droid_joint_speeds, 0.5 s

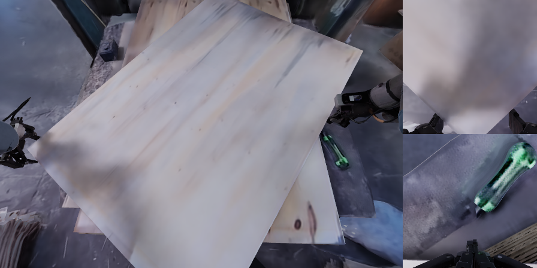R joints 64 -54 80 -117 -81 -81, 712 -483 92, 10 14 -98, -82 57 0, 0. L joints 107 -62 94 -121 -90 -82, 561 644 80, -1 0 -100, -98 -18 1, 87. Camera 398 8 665, 39 2 -92, 3 -100 -1

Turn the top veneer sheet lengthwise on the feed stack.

[0.02, 0.05, -0.10, 0.07, -0.01, -0.07, 1.00, -0.01, -0.12, 0.19, -0.08, -0.01, -0.09, 0.00]
